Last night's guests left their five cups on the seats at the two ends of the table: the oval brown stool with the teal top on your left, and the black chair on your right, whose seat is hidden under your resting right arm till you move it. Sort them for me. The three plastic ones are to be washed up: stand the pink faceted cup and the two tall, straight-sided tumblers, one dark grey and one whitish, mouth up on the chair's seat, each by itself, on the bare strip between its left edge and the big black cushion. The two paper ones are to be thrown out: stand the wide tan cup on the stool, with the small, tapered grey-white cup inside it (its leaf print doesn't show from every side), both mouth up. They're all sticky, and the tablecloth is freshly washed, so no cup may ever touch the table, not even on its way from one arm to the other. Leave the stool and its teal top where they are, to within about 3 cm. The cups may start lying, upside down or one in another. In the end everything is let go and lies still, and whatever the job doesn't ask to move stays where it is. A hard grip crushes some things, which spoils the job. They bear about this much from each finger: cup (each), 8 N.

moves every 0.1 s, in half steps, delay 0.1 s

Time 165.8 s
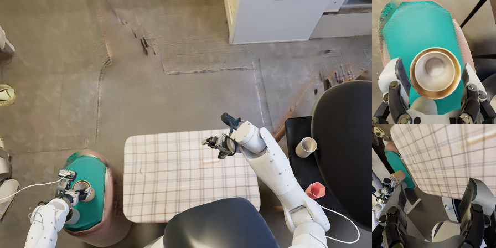C566 R518789355450584518580554472082e594757281 L381830325513575564598499481084e390732225

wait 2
L498482485
L494462468
L486462449503498503500
L487470437506496501500
L489478429504494501500
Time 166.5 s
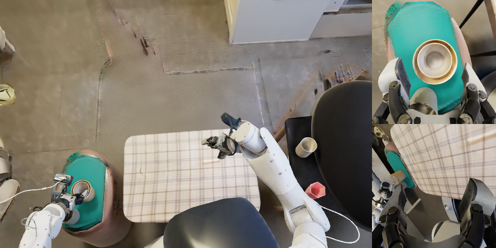C566 R518789355450584518580554472082e594757281 L380823317513573567598499482084e386724219

L487484427506494501511
L488490425506492500511
L487494420506492501507
L486500422508492502500
L484508424510490500500e516494452
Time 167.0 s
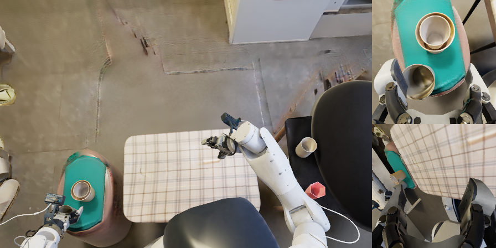C566 R518789355450584518580554472082e594757281 L378820300508567573599500489095e385715209

L482510423510488500500e523504450
L477530436512484501500
L473548452514484501500
L475554461513486499500
L483534477508492500500
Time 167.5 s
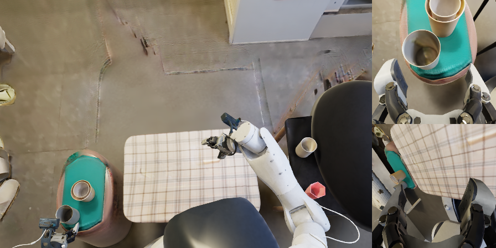C566 R518789355450584518580554472082e594757281 L373828285500558582600501500095e392721201

L486528490506492500500
L488530497506492500500
L489532495506494500500
L490526498506496500500
L490522498
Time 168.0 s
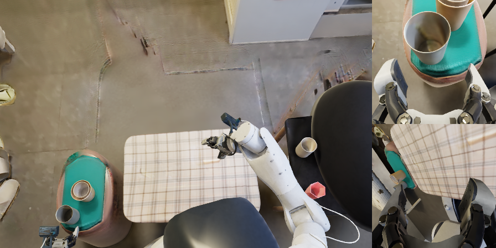C566 R518789355450584518580554472082e594757281 L370835284496553585600500505095e397731202

L494518499502496500500
L494514500
L494514499504496501500
L492512498
L497514497
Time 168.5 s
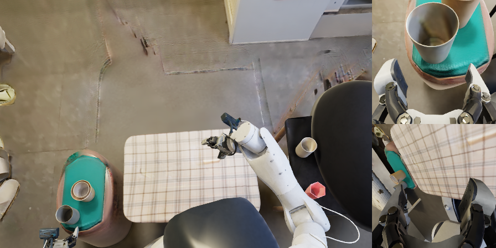C566 R518789355450584518580554472082e594757281 L369839283493551586600500507095e400736204

L496506499
hold
hold
hold
L499512520
L498522541
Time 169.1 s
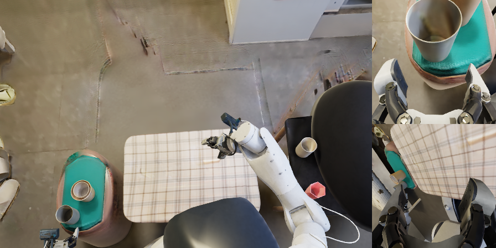C566 R518789355450584518580554472082e594757281 L369840284493551586600501508095e401738207

L498516533
L497514528
L498518526
L499514531
L496512524
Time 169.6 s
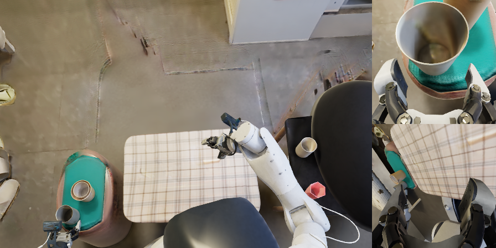C566 R518789355450584518580554472082e594757281 L368844292493551586600500508095e403743213

L499510514
L499508512502498500495
L499508512502498500495
L499508512500500500495
L499506514500500500495
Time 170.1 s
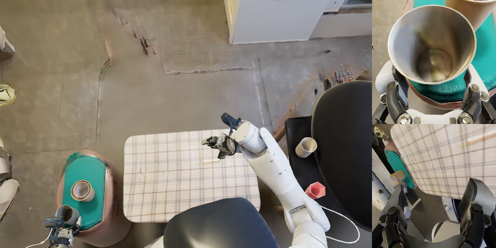C566 R518789355450584518580554472082e594757281 L368847296493550586600500508090e404746218

L499506514500500500495
L500506510500500498495
L499502504500500500495
L500502500500500500495
L500500500500500500495
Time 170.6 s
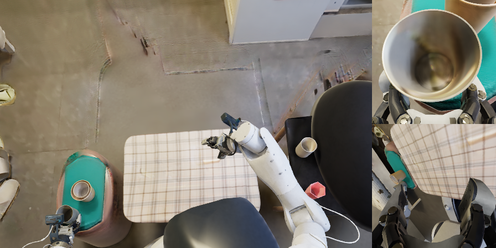C566 R518789355450584518580554472082e594757281 L368847298493550586600500508082e405748221

L499500498500500502495
L500500500500500500495
L498500500500500500495
L496500499500500502495
hold
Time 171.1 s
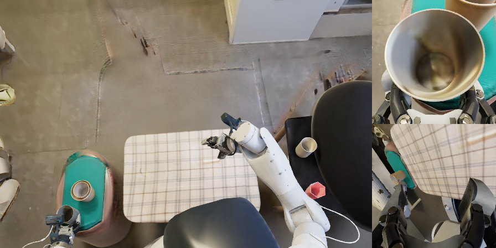C566 R518789355450584518580554472082e594757281 L368848298493550586600500508077e404747220

hold
L500476500500500500508
L500450500
L500426500
L502416500
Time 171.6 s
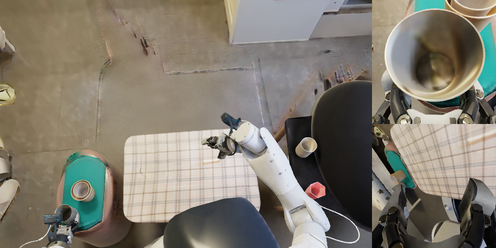C566 R518789355450584518580554472082e594757281 L368839298493550586600500508077e401742214

L502446499
L504482499
hold
hold
hold
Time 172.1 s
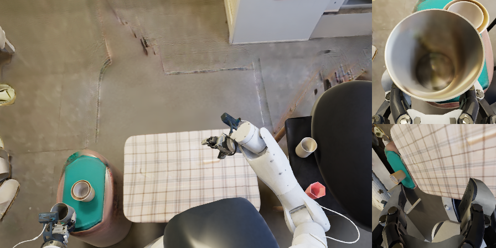C566 R518789355450584518580554472082e595757280 L368833298493550586600500508077e397734207

R499500496506494500500 L502474500
R497500489512488501500 L504450501
R496502483514484501500 L529450507500510502500
R496502483514484503500 L559466513498518501500
R496500483516484504500 L571474513498520501500
R496500483516482502513 L568478515498520501500
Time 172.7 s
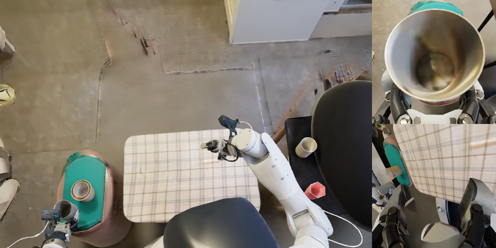C566 R517789352446581522581557490082e597758276 L378823299501551586600501499077e393726204

R496500483514482501513e522498485 L570484515498520501500
R498500483514482501508 L572486516498522501500
R499504487510490500500 L548492508498514500500
R497504487510490502500 L545492509498512500500
R496500483514484503500 L559494511498518501500
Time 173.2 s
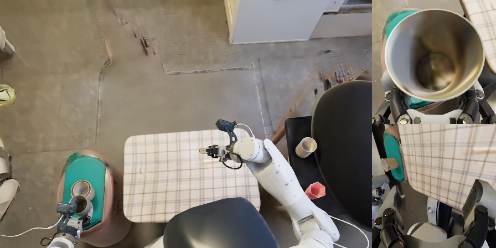C566 R516789348441577524581559508095e601758272 L392821302513554584599502484077e391723204

R498500483514482501500 L574490516498522501500e500502502
R497500487508490500500 L545494511498512500500e502504499
R497500489510490500500 L548490514500512498500
R496502484514484501500 L562490515500518502500
R497504481514482501500 L576488519498522500500
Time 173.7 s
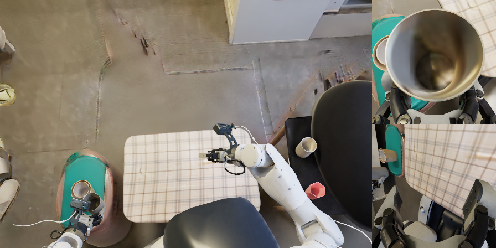C566 R515789345437573525578558526095e604758269 L407819305525556579595503469077e390723205

R497502487508490502500 L546492514500514500500
R497502487508490502500 L549492512500514500500
R496500484514484501500 L563494512498518501500
R498500483516482502500 L576488517498522500500
R499502487510490502500 L549490512499514498500
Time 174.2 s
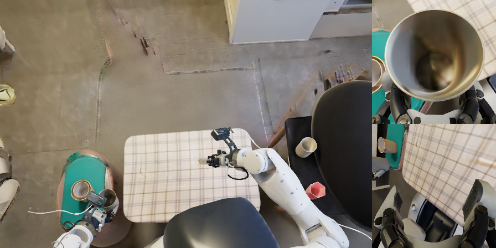C566 R514788341432569525572555543095e607758266 L422818308535558574589503455077e390724208

R499504487508490502500 L549492512498514500500
R496500484514484501500 L563494514498518501500
R496500483516484502500 L578488517498522500500
R497502487508490500500 L549490512500514500500
R497504487508490500500 L549490512500514500500
